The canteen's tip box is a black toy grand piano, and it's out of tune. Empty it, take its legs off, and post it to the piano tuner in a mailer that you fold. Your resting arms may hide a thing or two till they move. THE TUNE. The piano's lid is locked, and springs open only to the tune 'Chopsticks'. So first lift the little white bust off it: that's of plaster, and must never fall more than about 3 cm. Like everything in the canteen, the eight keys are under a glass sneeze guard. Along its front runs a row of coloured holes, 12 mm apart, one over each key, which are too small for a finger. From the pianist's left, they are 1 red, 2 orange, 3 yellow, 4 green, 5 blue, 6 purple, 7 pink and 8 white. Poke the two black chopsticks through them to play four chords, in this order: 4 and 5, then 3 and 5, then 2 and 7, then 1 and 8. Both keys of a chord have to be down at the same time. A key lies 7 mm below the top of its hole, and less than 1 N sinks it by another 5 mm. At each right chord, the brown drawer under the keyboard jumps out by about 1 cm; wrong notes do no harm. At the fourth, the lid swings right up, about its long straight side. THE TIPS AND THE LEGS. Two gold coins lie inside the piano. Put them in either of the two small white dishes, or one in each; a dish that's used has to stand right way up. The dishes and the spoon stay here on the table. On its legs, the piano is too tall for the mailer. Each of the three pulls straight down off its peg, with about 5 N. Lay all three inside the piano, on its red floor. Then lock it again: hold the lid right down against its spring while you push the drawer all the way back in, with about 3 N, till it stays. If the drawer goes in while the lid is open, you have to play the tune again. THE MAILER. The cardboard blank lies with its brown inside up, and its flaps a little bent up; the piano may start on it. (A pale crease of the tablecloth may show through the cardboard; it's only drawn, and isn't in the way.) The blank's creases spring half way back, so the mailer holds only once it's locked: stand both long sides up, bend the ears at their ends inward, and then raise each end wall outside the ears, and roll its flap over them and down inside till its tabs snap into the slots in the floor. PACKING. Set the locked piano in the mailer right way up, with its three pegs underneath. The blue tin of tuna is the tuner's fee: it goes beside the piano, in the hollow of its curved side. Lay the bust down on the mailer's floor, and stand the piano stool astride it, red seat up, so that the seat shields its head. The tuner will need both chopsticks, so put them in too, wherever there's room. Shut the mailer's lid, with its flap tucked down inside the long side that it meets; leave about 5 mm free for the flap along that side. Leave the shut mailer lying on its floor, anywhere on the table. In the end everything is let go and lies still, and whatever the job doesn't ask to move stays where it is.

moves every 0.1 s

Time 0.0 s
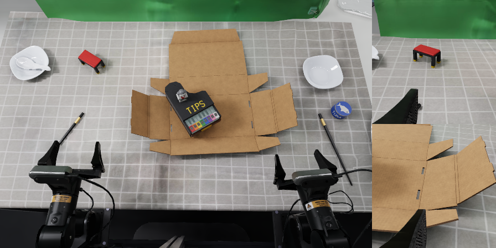C570 R571683296492533594599491511100 L426673301501518598600502499100

R499499500
R496495502500498501500
R491489504501496502500
R486481507502493503500
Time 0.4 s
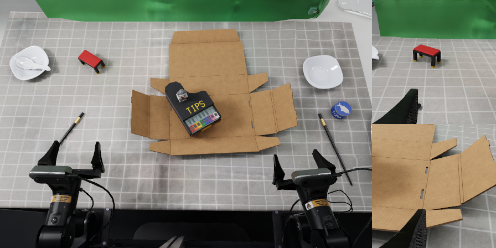C570 R570683296491534594599493512100 L426673301501518598600502499100

R480471510503491505500
R476464514503489506500
R473460518504489507500
R469458522504489508500
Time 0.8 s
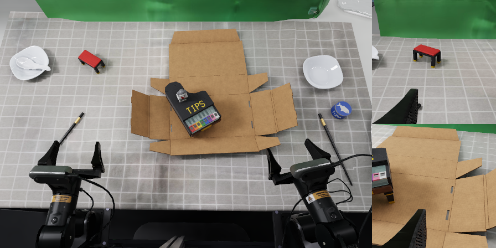C570 R563674300478531592597498524100 L426673301501518598600502499100

R467458526503489509500
R464458531503490509500
R462461535502492509500
R459465539502493509500
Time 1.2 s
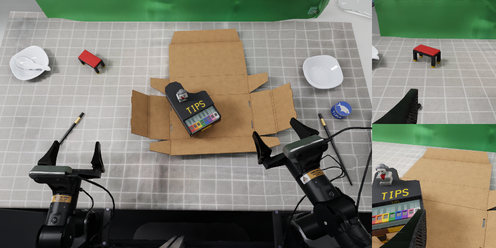C570 R549661310462527589592507537100 L426673301501518598600502499100

R455472541501495508500
R452480542500497507500
R450488542499499504500
R449497541499501501500
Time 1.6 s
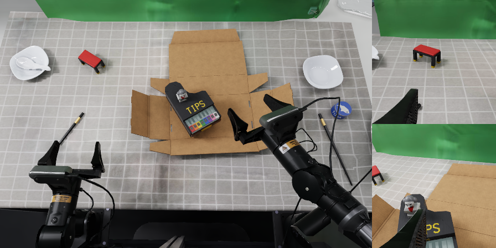C570 R533655323455526585589515543100 L426673301501518598600502499100

R450507539498503499500
R449516534498504497500
R450525528498504494500
R452528522499504493500
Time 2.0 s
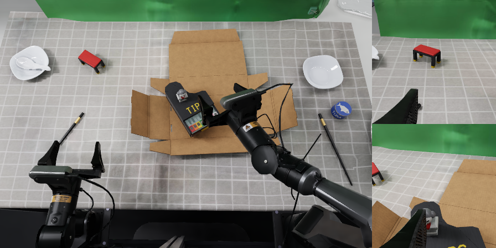C570 R517662333458531585591514540100 L426673301501518598600502499100

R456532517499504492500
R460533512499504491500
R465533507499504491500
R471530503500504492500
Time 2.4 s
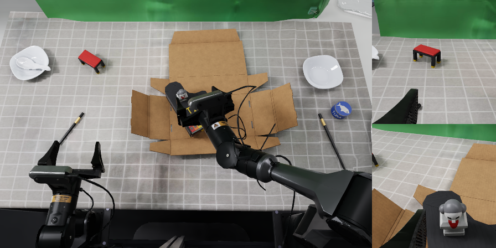C570 R502675336464538585593506536100 L426673301501518598600502499100

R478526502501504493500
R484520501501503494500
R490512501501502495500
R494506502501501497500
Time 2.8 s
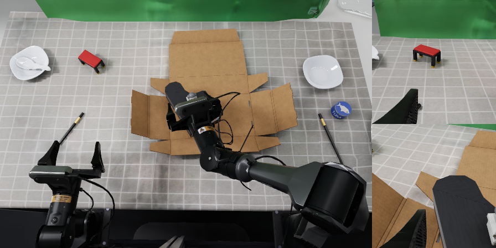C570 R498681336469541586594501534100 L426673301501518598600502499100

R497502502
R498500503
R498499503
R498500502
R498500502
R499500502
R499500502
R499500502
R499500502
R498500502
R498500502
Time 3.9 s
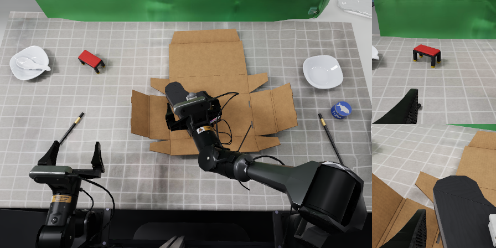C570 R497681336469540586594500534100 L426673301501518598600502499100

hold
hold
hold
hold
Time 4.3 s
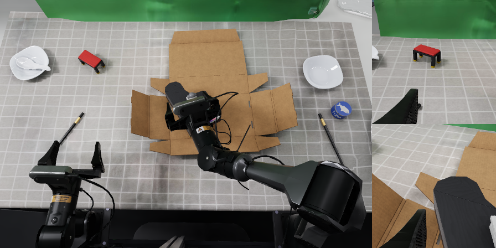C570 R497681336470540586594499534100 L426673301501518598600502499100

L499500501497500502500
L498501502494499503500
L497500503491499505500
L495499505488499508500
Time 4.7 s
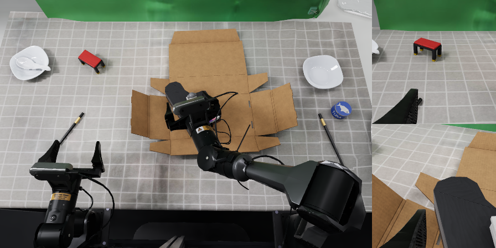C570 R497681337470540587594499534100 L426673302500524597600504498100

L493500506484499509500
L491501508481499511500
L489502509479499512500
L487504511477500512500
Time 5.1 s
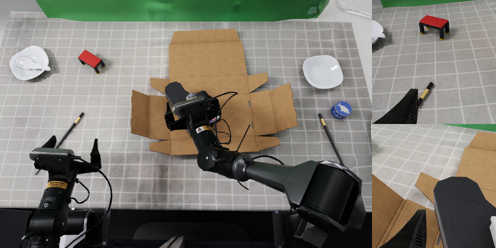C570 R497681337470540587594499534100 L424673304497541591599514497100

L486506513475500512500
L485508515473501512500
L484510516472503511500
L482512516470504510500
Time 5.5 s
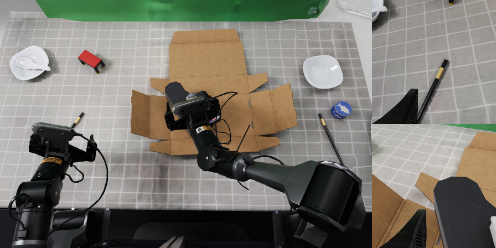C570 R497681337470540587594499534100 L419675308490565575596526490100

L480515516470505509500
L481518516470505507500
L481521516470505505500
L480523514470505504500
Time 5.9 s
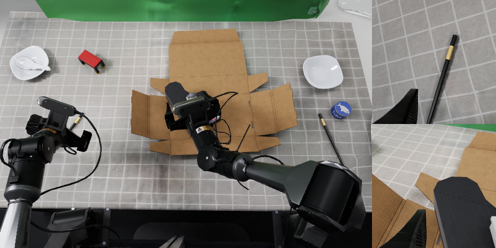C570 R497681337470540587594499534100 L413681315487588546592528473100

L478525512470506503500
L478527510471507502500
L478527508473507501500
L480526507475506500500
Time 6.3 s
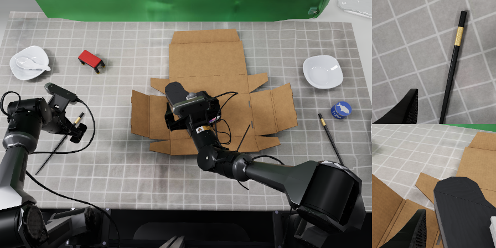C570 R497681337470540587594499534100 L406690320487598516589518459100

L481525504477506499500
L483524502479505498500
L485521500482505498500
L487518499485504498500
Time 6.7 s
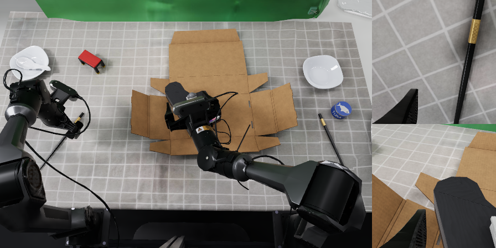C570 R497681337470540587594499534100 L402698322490599496587507451100

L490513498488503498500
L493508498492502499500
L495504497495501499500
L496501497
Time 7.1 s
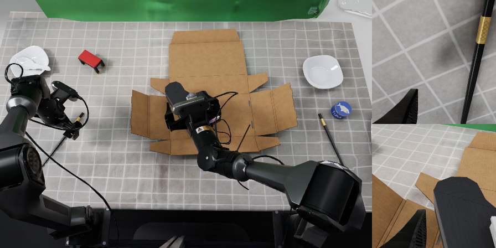C570 R497681337470540587594499534100 L400701322491599489586502449100

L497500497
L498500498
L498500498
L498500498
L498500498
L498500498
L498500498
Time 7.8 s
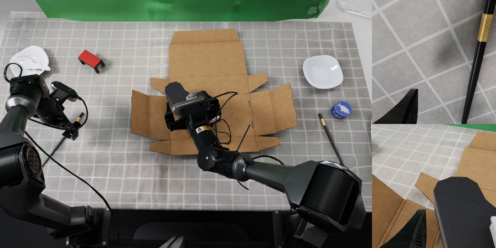C570 R497681337470540587594499534100 L399701322491599488586501449100

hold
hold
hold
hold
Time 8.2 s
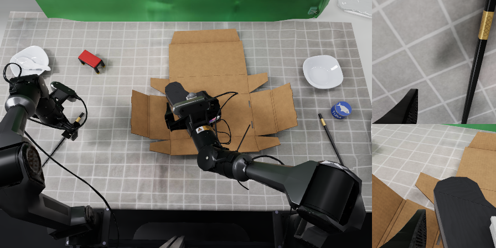C570 R497681337470540587594499534100 L399701322491599487586501449100

R505504504 L500502499500500500460
R509508507500501500500 L501505499500501500460
R511512510 L501508498500501500460
R514516511 L501510498500501500460
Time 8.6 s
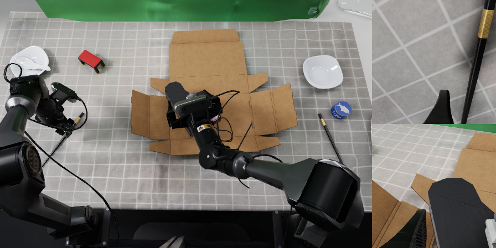C570 R498683339470539587594499533100 L399702321491599486586500448046

R510514510 L501515497500502500473
R505511507 L500518497500502500489
R502508504 L500516498
R501506502499500499462 L500514498
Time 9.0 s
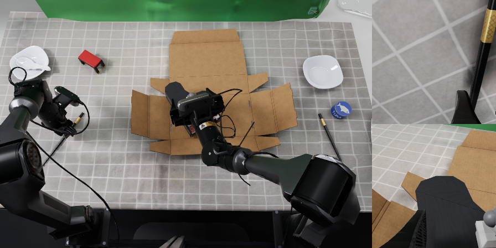C570 R500685341471539587594498533092 L399706320491599486585500447027

R501504501499500500462 L500512499
R501503500499500500476 L500512499
R501502500499500500495 L500512499
L500509499
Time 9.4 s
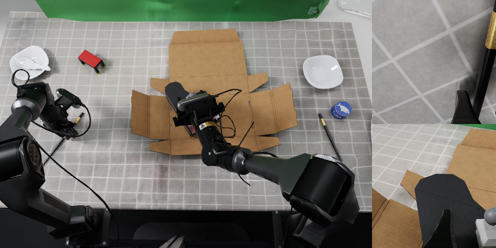C570 R500686341471540587594498533062 L399709320491599486585500447027

R501501500499500500460 L500509498
R501501500499500501460 L500510499
R501501500499500501474 L500509499
R501501500499500501492 L500506499
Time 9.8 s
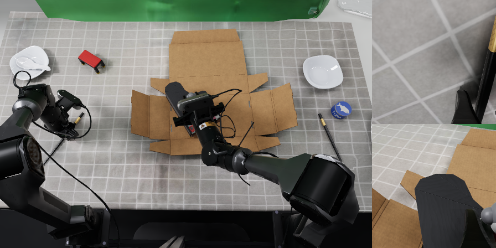C570 R500686341471540587594498533029 L399710320491599486584500446027

R501502500499500500492 L500506499
R501501500499500500492 L500506499
L500506499
L500506499
L500506499
L500505499
L500505499
L500505499
L500505499
L500505499
L500505499
L500506499
R498486500500495501490 L500505499501500500474
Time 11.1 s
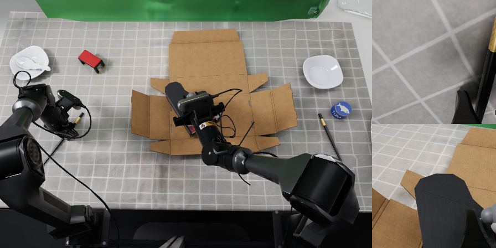C570 R500686341471540587594498533029 L399710320491599486584500446027

R496471499500489501490 L500505499501500500474
R495464499501487500490 L502505497500500500488
R497460496502482497490 L502503498500500500495
R500461494503479495490 L502500498500500500495
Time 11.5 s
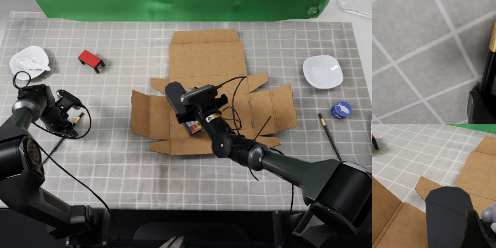C570 R500677341458543580589500546029 L398711320490599487584501446007

R507466491503478491490 L502497498500500499495
R512473488503478488490 L502495498
R516482488502481486490 L502495498
R519489488501484485490 L502496499
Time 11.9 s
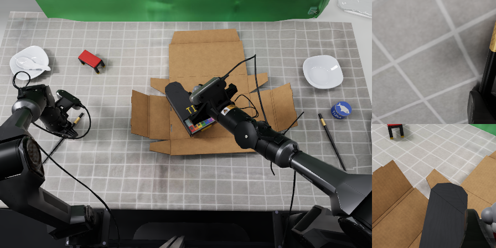C570 R504670337446549569575491565029 L398710320490599487584501446007

R526497487500485483490 L502496499
R533502487500486481490 L502496499
R538507487499488480490 L502496499
R540511486497490480490 L502496499
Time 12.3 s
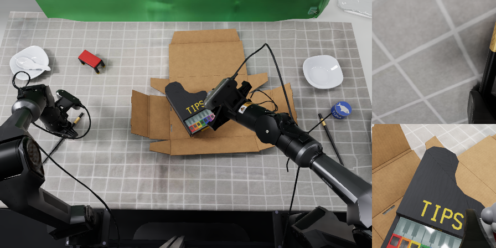C570 R515671333447561559563480576029 L398710320490599487584501446006

R532511488497493483490 L502497499
R533513488497495484490 L501498499
R536515489496496484490
R535515489496497485490
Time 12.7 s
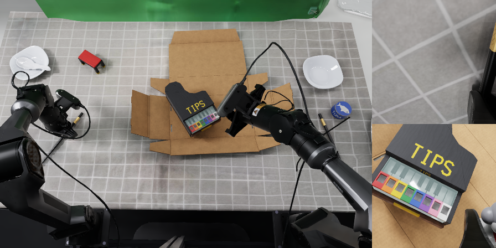C570 R525674330455572553554475580029 L398709320490599487584501446006

R537515488495498485490
R538515488494498485490
R539516488494498485490
R539516486493499485490
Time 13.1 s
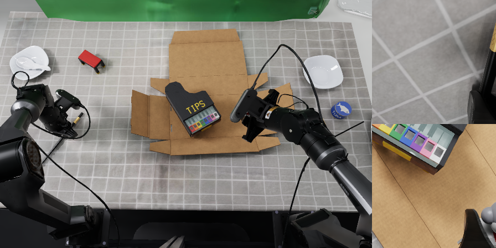C570 R538679326466582546549473583029 L398709320490599487584501446006

R539516485493499485490
R539515485493500485490
R540515484492500486490
R541515483492501486490
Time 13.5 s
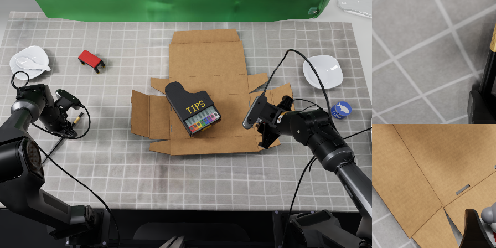C570 R552685320482591537545475585029 L399709320491599487584501446006

R540514483492501486490
R540514482491501486490
R540513481490501486490
R539513480490501487490
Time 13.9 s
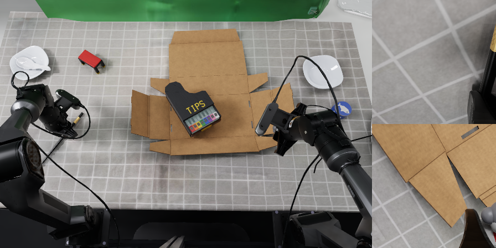C570 R565689314496596526544478587029 L399709320491599487584501446007

R539512479490502487490
R539512477489502487490
R537511478489502487490
R537511476488502487490
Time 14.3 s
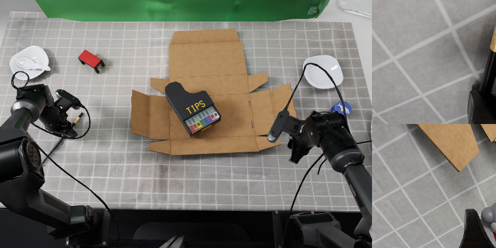C570 R576691308508598517544481588029 L399709320491599487584501446007

R537512474488503488490
R535513475488503489490
R534513474486503489490
R535513472485503488490
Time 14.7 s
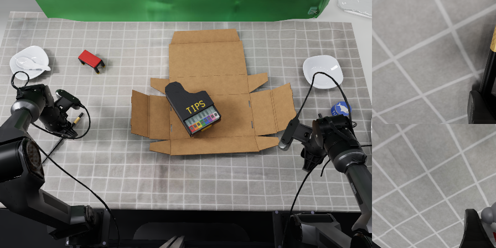C570 R589695299522598502547488588029 L399709320491599487584501446007

R532512473486502489490
R531515471485502490490
R529518471485502491490
R526519472485502492490
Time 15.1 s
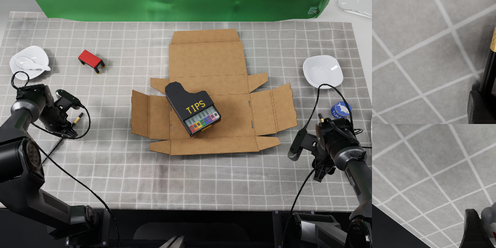C570 R597698292530595488548496587029 L399709320491599487584501446007

R518513481489502494490
R510516490494501497490
R504519496
R502521498
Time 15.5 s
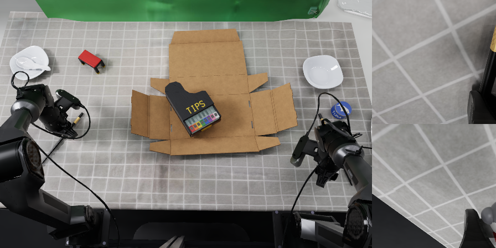C570 R601703287534592479550502586029 L399709320491599487584501446007

R501519500
R501516500
R501514499
R501513499
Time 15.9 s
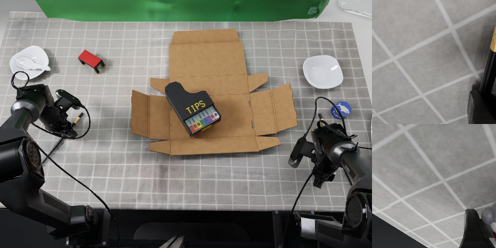C570 R601708287534592479550502586029 L399709320491599487584501446007

R501512499
R501511499
R500511499
R500509499
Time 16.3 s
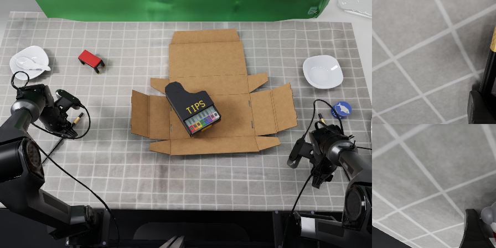C570 R601710287534592479550501586029 L399709320491599487584501446007

R500506499
R500504498
R500504498
R500504498
R500503498
R500503498
R500503498
R500503498
R500503498
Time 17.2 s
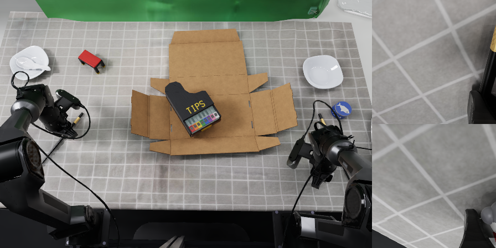C570 R602711287534592479550501586029 L399709320491599487584501446007

R500503499
R500503499
R500503499
R499503499
R499503499
R499503499
R499503499
R499503499
R499502499
R499502498
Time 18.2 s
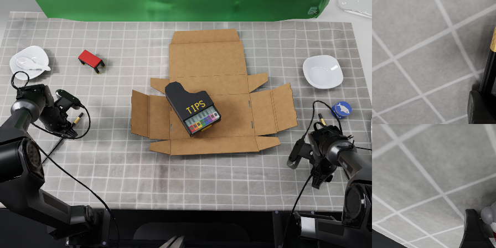C570 R602711287535591479550501587029 L399709320491599487584501446007

R500502498499499500520
R499502499500499500520
R499502498500500500513
R498503497
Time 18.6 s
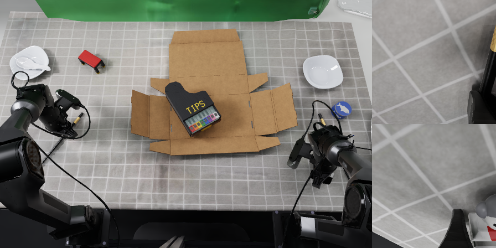C570 R602711288536591480549500587048 L399709320491599487584501446007

R498503497
R497503497
R493486499
R490469501
R492467511502508502500
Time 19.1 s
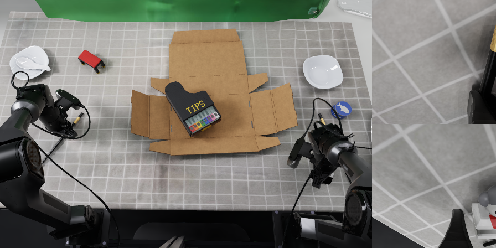C570 R601707287535591479551501586048 L399709320491599487584501446007

R496471522505515504500
R500481528508520505478
R502487529508522506478
R505491529507523506488
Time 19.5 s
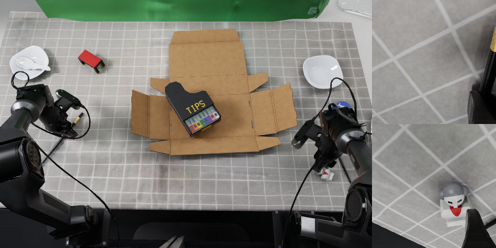C570 R601701295528594480564497577027 L399709320491599487584501446007

R506493529507523506500
R508494529507524506500
R510494529507524506500
R511495528507523506500
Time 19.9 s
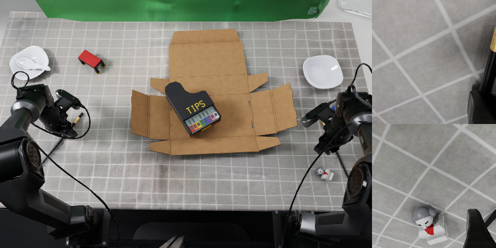C570 R605700305516597481584497555026 L399709320491599487584501446007

R511496525506520505500
R509496520505516505500
R508498516504513504500
R506499513504511504500
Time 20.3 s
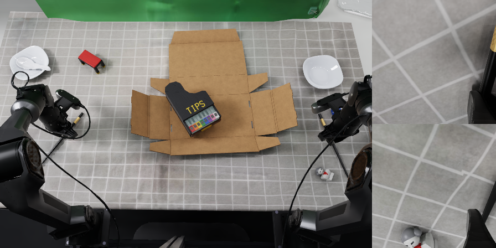C570 R608701310510598484591498541026 L399709320491599487584501446007

R505500511503509503500
R505499510503508503500
R505499511503507502500
R505499511503507502500
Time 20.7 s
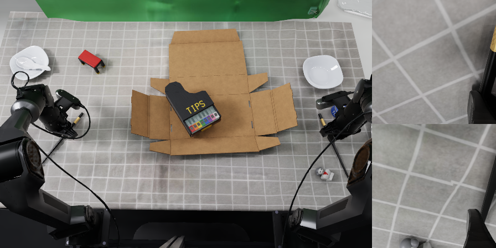C570 R610702313506599484595500532026 L399709320491599487584501446007

R505499511503507502500
R503498509503505502500
R502497507503503501500
R501496506502502500500
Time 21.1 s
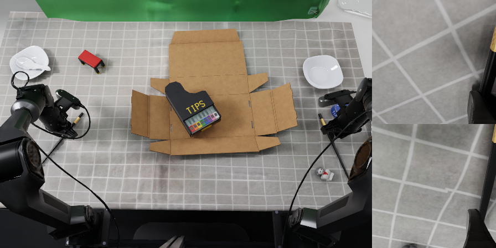C570 R610703314504599485596501528026 L399709320491599487584501446007

R501496506
R501495506
R500495505
R500495505
R500495505
R500496505
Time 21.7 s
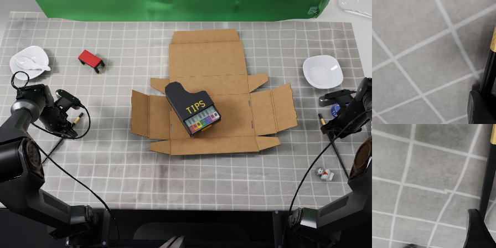C570 R611703314504599485596500527026 L399709320491599487584501446007

R500496505
R500496504
R500496503
R500496503
R500497503
R500497503
R500497503
R500497503
R500497503
R500497502
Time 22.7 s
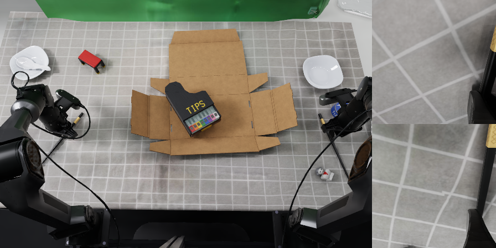C570 R611703315504599486596500527026 L399709320491599487584501446007

R499498501
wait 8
R501507500501499500500
R501514499
R502519499501498500500
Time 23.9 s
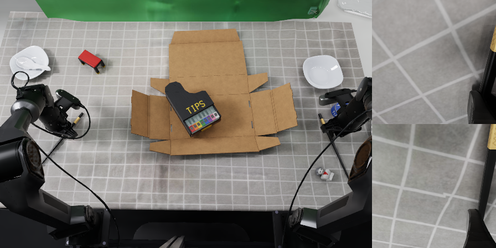C570 R611704315504599487596500527026 L399709320491599487584501446007

R502519498
R501518497
R501517496
R501516496
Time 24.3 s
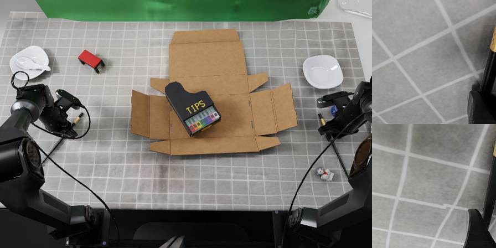C570 R611708315504599487596500527026 L399709320491599487584501446007

R501516496
R501513497
R501513497
R501513496
